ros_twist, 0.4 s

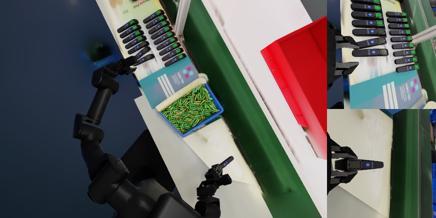R 284 -238 41, 62 -18 -76, -29 -96 -1, 33. L 436 576 67, 55 -10 -83, -46 -86 -20, 38. Camera 305 219 1215, 4 3 -100, 64 -77 0

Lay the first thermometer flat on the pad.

right_twist: {linear: {x: -0.001, y: -0.003, z: -0.002}, angular: {x: -0.01, y: 0.00, z: 0.00}}
right_gripper: {position: 0.000}
left_twist: {linear: {x: 0.002, y: 0.001, z: -0.002}, angular: {x: 0.00, y: 0.00, z: 0.00}}
left_gripper: {position: 0.038}
